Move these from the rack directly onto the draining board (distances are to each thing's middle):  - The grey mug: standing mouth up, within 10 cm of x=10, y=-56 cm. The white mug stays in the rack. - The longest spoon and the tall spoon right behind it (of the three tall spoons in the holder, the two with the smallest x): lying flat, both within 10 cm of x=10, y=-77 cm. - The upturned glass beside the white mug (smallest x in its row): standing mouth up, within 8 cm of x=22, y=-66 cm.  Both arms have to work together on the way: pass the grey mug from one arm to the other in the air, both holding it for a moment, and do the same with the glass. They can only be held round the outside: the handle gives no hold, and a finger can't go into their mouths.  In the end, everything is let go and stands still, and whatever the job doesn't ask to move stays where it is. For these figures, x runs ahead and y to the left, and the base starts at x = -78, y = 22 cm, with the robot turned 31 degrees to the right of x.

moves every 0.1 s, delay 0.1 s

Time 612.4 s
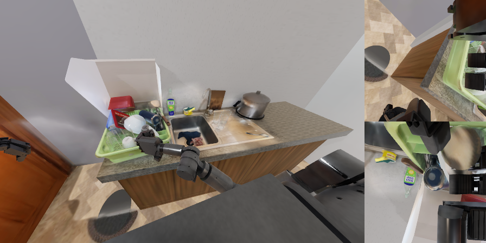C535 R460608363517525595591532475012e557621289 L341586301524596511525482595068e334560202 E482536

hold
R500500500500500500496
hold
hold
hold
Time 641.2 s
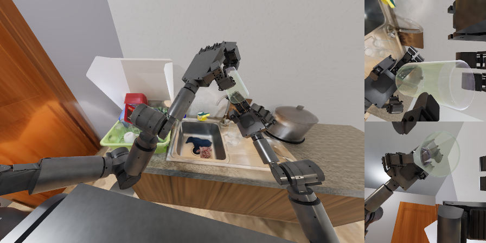C536 R563548349436424489534485407106e605627249 L543521346581557517519448584040e449598300 E512536

R478473496498502499500e477492516
R486481496e484494511
R495494499e494498504
hold
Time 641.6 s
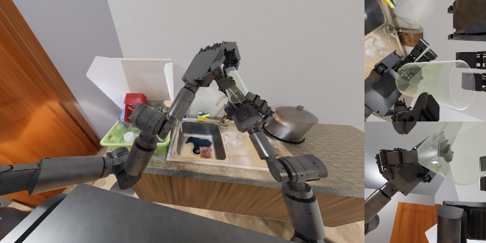C536 R555538347435424491533483407106e597624255 L543521346581557517519448584040e449598300 E512536

hold
hold
hold
R500500500500501499460
R500500500500501499460
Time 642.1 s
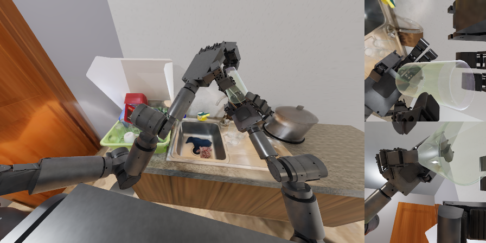C536 R555538347435425491533482407083e597624255 L543521345581557517519448584040e449598300 E512536

R500499499500500500460
R500500500500500500460
R500500500500500500460
R500500500500500500460
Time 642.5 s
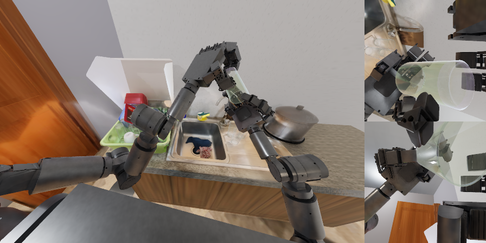C536 R555538347434425492532482407055e597624255 L544521345581557516519449584041e449598300 E512536

R500500500500500500460
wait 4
L500500500500500500540
L500500500499500500540
L500500500500500500540
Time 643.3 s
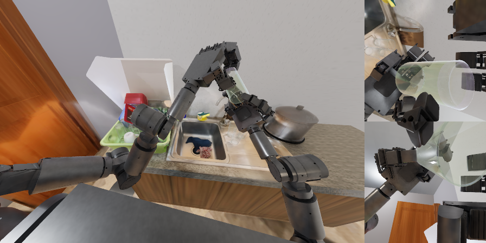C536 R555538347434425492532482407055e597624255 L544521345581557516519449584054e449598300 E512536

L500500500500500500534
L500500500500500500530
L500500500500500500511
hold
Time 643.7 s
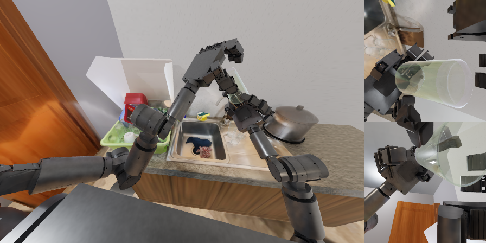C536 R555538347434425492532482407055e597624255 L544521345581557516519449584099e449598300 E512536

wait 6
L499502501499499501500e499500501
L498508504497498502500e498500502
L496516509495496503500e496502502
L493522513493494504500e495503502
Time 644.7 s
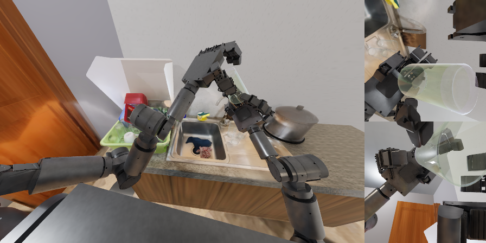C536 R555538347434425492532482407055e597624255 L543523346579559516518452586100e449598300 E512536

L489528516491492504500e494504502
L484532518489490504500e493504502
L478534519488488503500e493504502
L473535519488486502500e492504503
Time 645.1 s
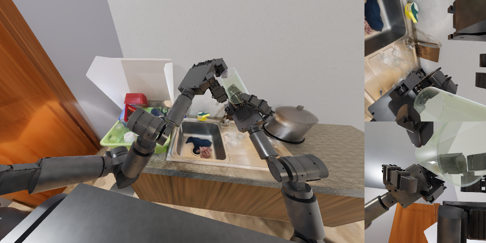C536 R555538347434425492532482407055e597624255 L537535353574565517509466594100e446600301 E512536

L469535518488485501500e491504503
L465534516488485500500e491504503
L462532513488485499500e491504503
L460530511489485497500e491504503
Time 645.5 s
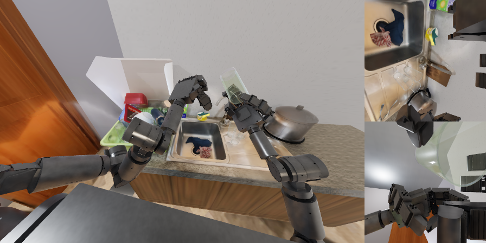C536 R555538347434425492532482407055e597624255 L523550361569569520487484598100e442601302 E512536

L461527508490485496500e492504502
L464524505491486495500e493503502
L468520502493488495500e493503502
L473516501495490496500e494502502
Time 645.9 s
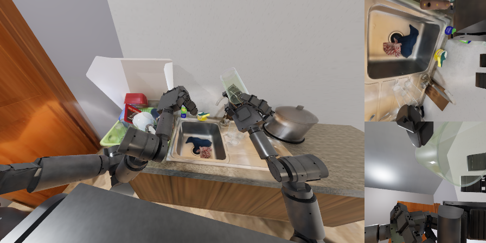C536 R555538347434425492532482407055e597624255 L507561364569568525466500594100e439603303 E512536

L481511500496493497500e495502502
L489507500498496498500e498501501
L496502500e498501500
hold
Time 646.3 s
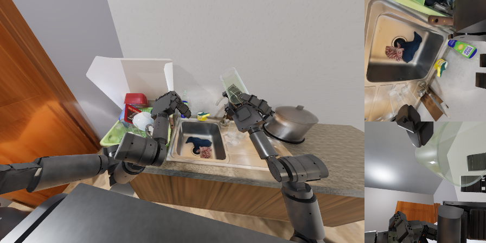C536 R555538347434425492532482407055e597624255 L500566364570566528458506591100e437603304 E512536

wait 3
R501504503499501498490e503499501
R502516513495504491490e512498504
R506532525491508482490e523495507
R515546534488512476490e534492510
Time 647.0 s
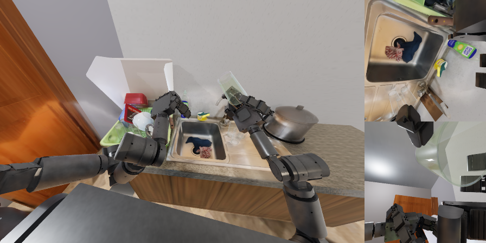C536 R556543351427432498526475407055e601623256 L500566364570566528458506591100e437603304 E512536

R531557540484515470490e542487511
R551563542481518466490e547482511
R573562538480521465490e552476510
R594555530479524464490e553471508
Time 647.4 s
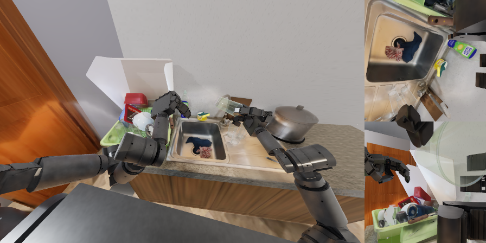C536 R572570368408477531484448416055e619617261 L500566364570566528458506591100e437603304 E512536

R612546518478526466490e552466505
R621532503478526470490e549464501
R619518489479525474490e543464498
R608506479481524480490e536466496
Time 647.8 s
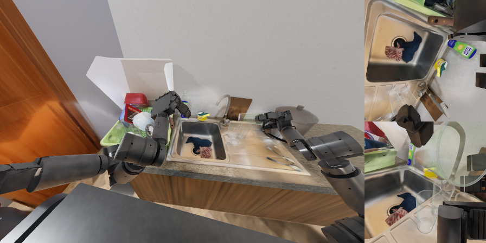C536 R620588373429537560431447451055e639603262 L500566364570566528458506591100e437603304 E512536

R592499473484521485490e529470495
R567496475488515490490e521478494
R538496484493509495490e512487496
R513497494498503499490e504495499
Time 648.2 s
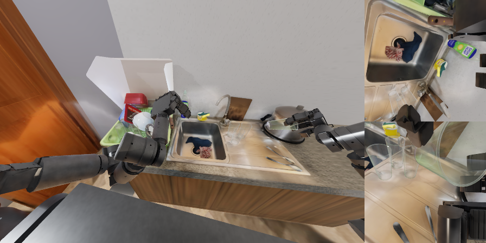C536 R656589363457563564411457484055e651592261 L500566364570566528458506591100e437603304 E512536

R502500499
hold
hold
hold
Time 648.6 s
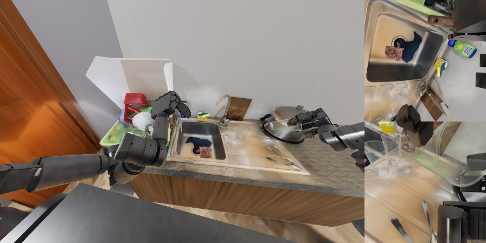C536 R657589363458564564411457485055e652591261 L500566364570566528458506591100e437603304 E512536

hold
R498503503498499498490e498501502
R493514509493497493490e493501508
R487527517486494487490e487501514
R482535522480491481490e482500520
R477537524478488477490e478498522
